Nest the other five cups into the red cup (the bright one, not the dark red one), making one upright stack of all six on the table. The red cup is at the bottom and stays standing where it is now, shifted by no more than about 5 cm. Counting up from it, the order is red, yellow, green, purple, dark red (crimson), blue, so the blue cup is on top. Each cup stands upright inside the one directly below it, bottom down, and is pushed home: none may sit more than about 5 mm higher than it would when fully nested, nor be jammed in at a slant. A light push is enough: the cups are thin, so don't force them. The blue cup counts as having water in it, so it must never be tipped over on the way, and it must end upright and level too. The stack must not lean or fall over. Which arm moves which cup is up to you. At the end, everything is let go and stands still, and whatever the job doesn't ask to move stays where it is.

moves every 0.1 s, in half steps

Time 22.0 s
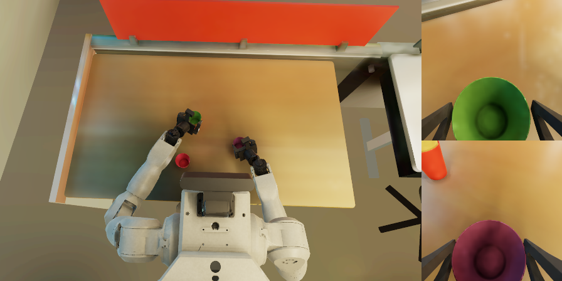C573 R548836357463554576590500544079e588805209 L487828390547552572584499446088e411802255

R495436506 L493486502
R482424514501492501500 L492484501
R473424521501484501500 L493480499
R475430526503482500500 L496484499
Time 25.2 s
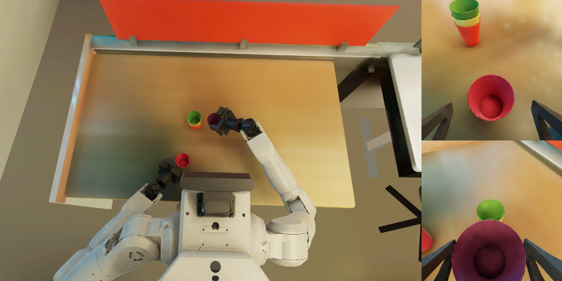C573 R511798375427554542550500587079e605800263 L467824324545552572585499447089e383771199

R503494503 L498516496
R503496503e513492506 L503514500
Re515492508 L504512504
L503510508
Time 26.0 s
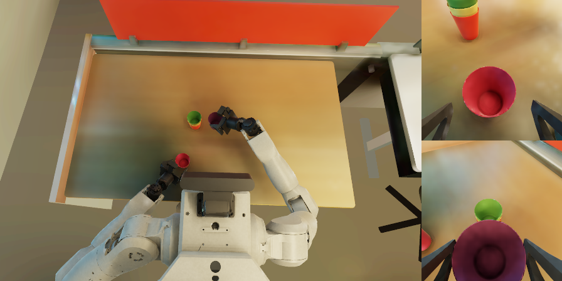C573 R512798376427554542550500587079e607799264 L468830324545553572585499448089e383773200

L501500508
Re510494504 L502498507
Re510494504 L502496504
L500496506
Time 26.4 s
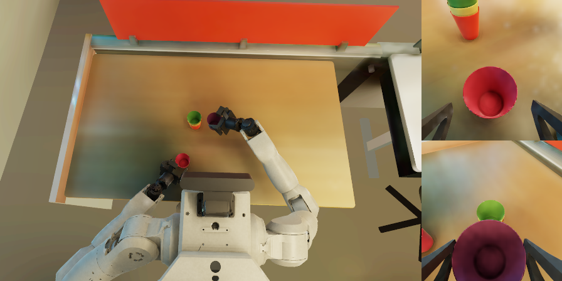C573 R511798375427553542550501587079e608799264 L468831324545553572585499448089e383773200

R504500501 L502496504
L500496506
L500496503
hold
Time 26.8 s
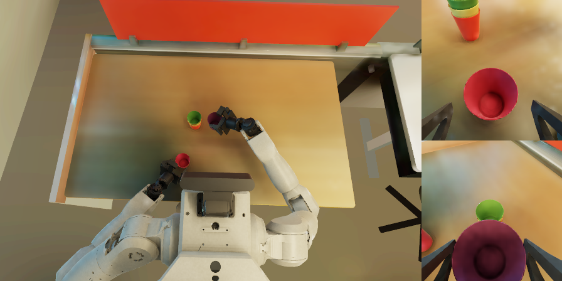C573 R511798375427554542550500587079e608799265 L468830325545552573585500448089e383773200

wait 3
R493500505
R485500508
R466498518
R449500524
R435498531
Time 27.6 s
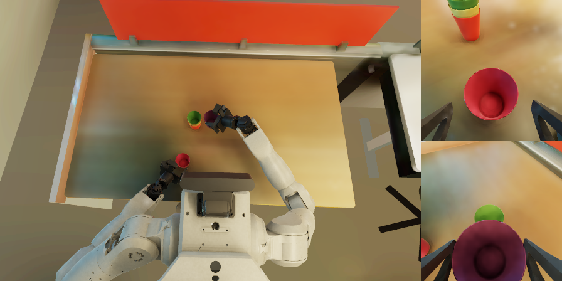C573 R505799379427554542550500587079e603799269 L468830325545552573585500448089e383773200

R433496534e455502548
R434498535e456498549
R434498535
R437510535
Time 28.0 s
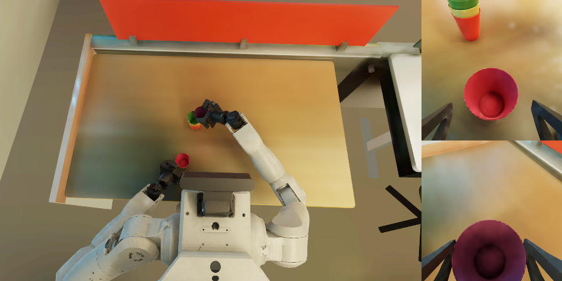C573 R493800385427554542550500587079e595800277 L468830325545552573585500448089e383773200

R435518531
R446534522
R460544518
R478554510
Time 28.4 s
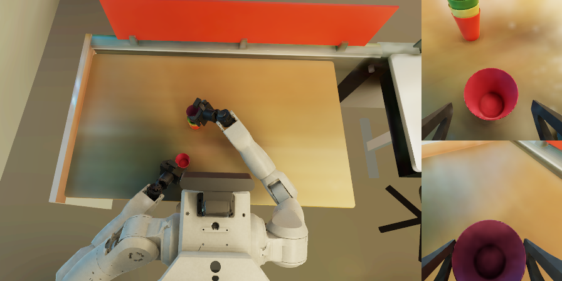C573 R484806389426553542550500587079e587801280 L468830325545552573585500448089e383773200

R492556506
R497548500
R499544499
R497538495
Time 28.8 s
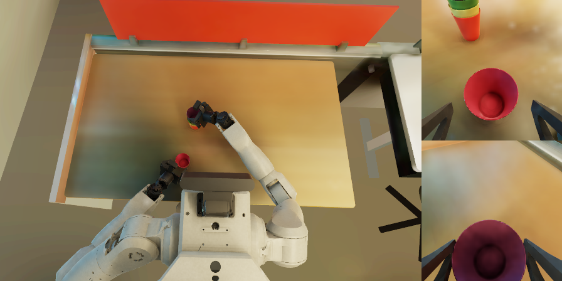C573 R484815390427553542550500587079e586801279 L468830325545552573585500448089e383773200

R497530497
R497524497
R497520497
R496520496
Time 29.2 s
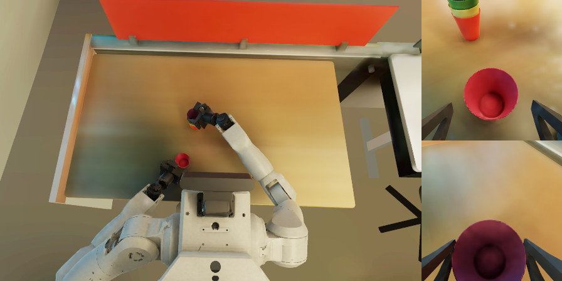C573 R484819390427553542550500587079e586802278 L468830325545552573585500448089e383773200

R496518496
R494518498
R496516499
R501516499
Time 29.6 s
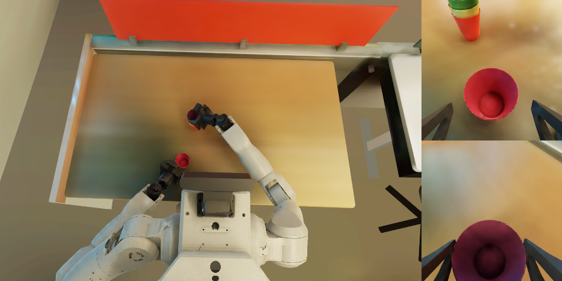C573 R484822391427553542550500587079e585802278 L468830325545552573585500448089e383773200

R504514496
R504512496
R501510496
R501508496
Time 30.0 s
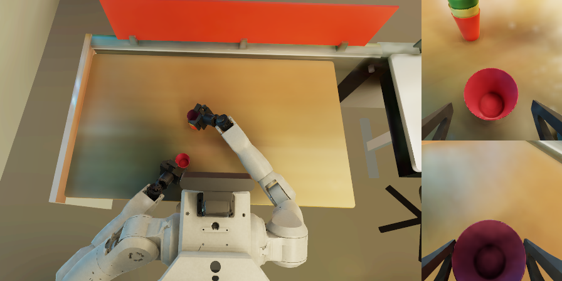C573 R484822390426552543550500587079e585802278 L468830325545552573585500448089e383773200

R501510496
R501508496
R500508497
R501506499
R501506499
R501506499
R501506499
R501504499
R501504499
R501504499
R501504499
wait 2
R502498504500498500514 L502506504
R503494508500498500512 L503510505
R503486508500500500509 L506516511
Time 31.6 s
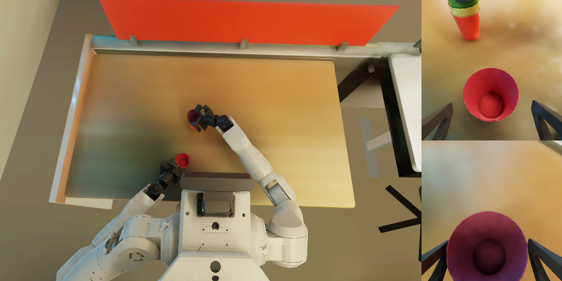C573 R485826390428555542550501586089e585802277 L468831325545552573585499448089e384774201

R501466508 L508520515
R499460504504498504500 L508520518
R500460503506498505500 L509516516
R506458502504500504500 L509512516
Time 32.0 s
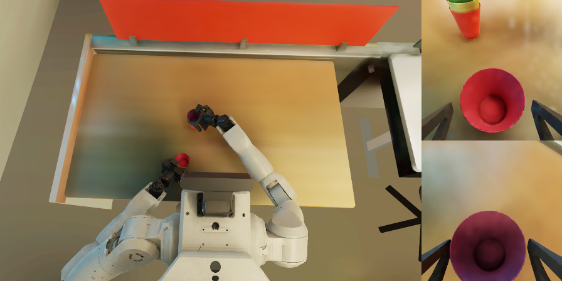C573 R486824390428555542550500587089e587802277 L470835328544552573586499448089e386777203

R507456501 L509508514
R508446497 L508506512
R515442492 L509506511
R529438486504498504500 L509506511
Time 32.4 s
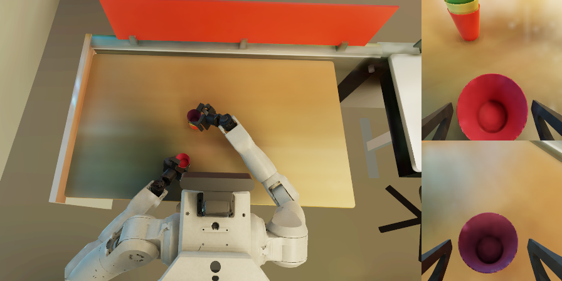C573 R489817388428555542550500586089e590802276 L471836330544552573586499449089e388780205

R541438481 L508506512
R544448478 L506504511
R540458479 L506504508
R530468478 L504502504500500500495
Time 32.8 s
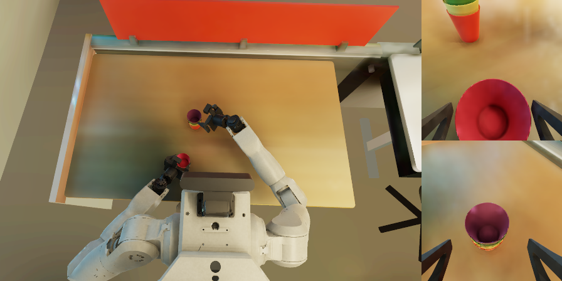C573 R498811384428555542550500586089e597801272 L472837332544551573586499449088e389781206

R524470482 L504502501500500500495
R519472485 L503502500499500501492
R518474489 L503502500499500501492
R514476491 L501502501500502500492
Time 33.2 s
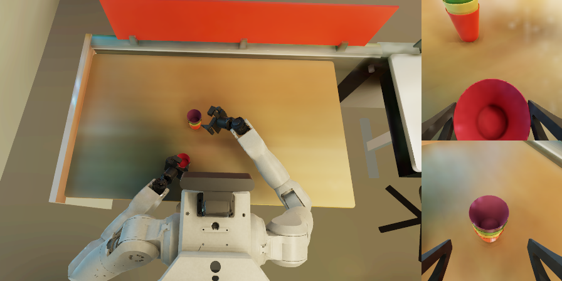C573 R502810381428555542550500586089e602800269 L472837332544552573586499449079e390782206

R509476492 L501500501500502500495
R508476494e523490501 L500502500500500500495
R505474494e524488503
R508476497 L500500500500500500506
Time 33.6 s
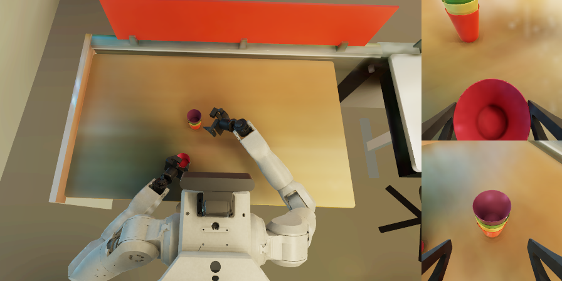C573 R505810378428556541550501587089e605799268 L472837333544552573586499449078e390782206

R508474499
R504474498504500504500
R501474499504500504500
R497478500
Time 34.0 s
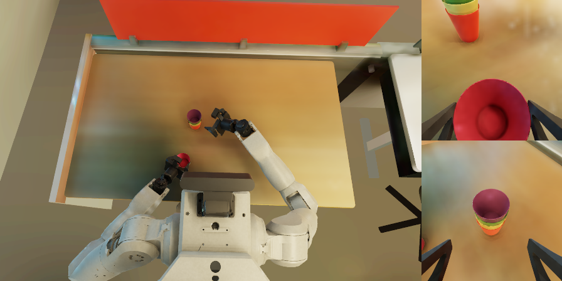C573 R506809377428555541550501587089e607798267 L472837333544552573586499449078e390782206

R496478502
R496476504504498504500
R496476504504498504500
R497484503
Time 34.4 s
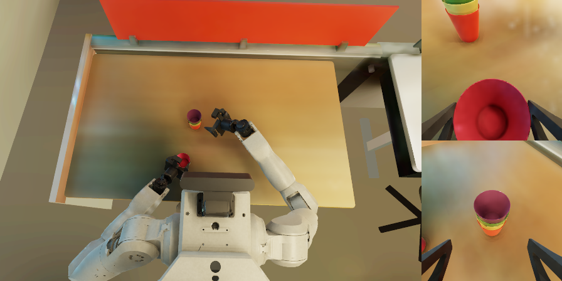C573 R506808377427554541550500587089e607798267 L472837333544552573586499449078e390782206

R497488503
R499492501
R499496501
hold
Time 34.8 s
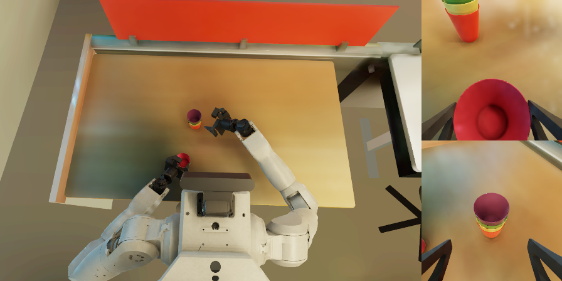C573 R506806377427554542549500587089e608798267 L472837333544552573586499449078e389782206

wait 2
R501502493 L499490499
R500502484 L499480499
R501506463 L500456503
R501514445 L499438507
R502522438497496500500 L500426518
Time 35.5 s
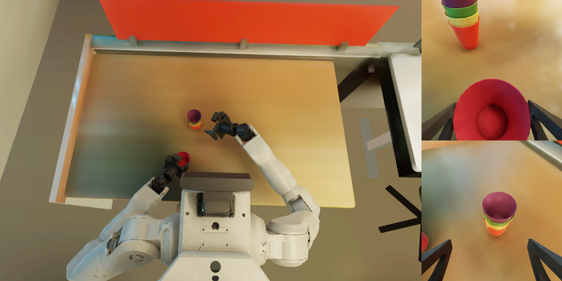C573 R506806371426553542549499587089e610798262 L473829333545552573586499448078e388781206

R504522442e528494463 L504424522
R504516450499496499500 L507428525501502501500
R503514452500494497500 L506424532
R500512452500494500500 L504422535503502500500
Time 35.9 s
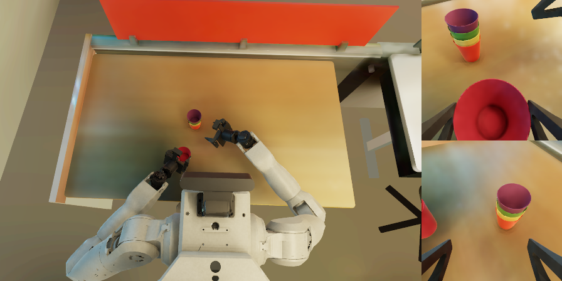C573 R506808362425553540547499589089e614797256 L474816337545553572585499447078e387781210

R498516448499494499500 L505420534
R501516463 L504446522
R502514459499494499500 L506448527503502500500
R501514448500492500500 L506442535
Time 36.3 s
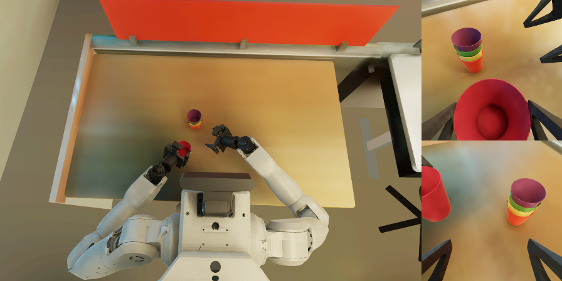C573 R506810354424553537543500590089e617796252 L475807341546554571584499446078e387783215

R503514452500494500500 L505446534503502500500
R502522443499494499500 L507442541507502498500
R500518433499492499500 L508456539
R500518422499490499500 L510466541
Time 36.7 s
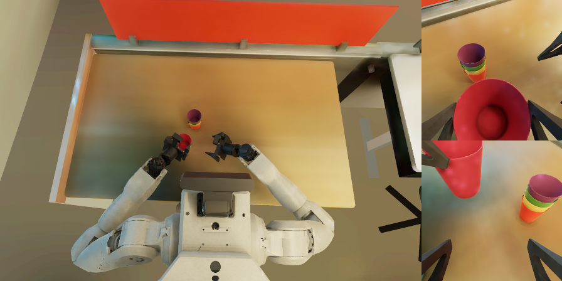C573 R506812344422553533539500592089e622794245 L476797348546552572584500446078e388786223

R502524422499490499500 L511466545503502497500e491504561
R503524425500490497500 L509480535e481494558
R502522422499490499500 L503486532
R502520422499490499500 L498488530
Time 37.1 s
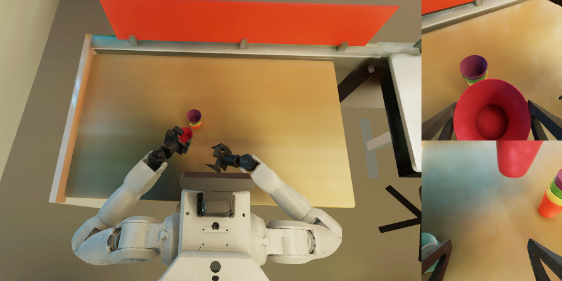C573 R506815329420553528533499595089e627791238 L478794355548552571583499445078e387787233

R504522423499492499500 L503490524e488494535
R502522422499492499500 L508494515e482488535
R501520423499490499500 L502494515
R501522423499490499500 L497490521
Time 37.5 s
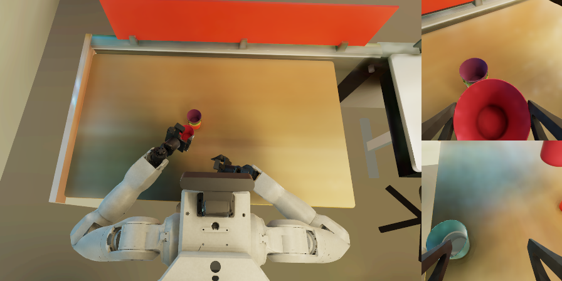C573 R506818315418553522526500597089e632786231 L479794357548552571583499444078e385786238

R501522426500492500500 L501494520
R500524433499494499500 L502494515e482484529
R496526438499494499500 L504496511e475478531
R494524455 L498494509
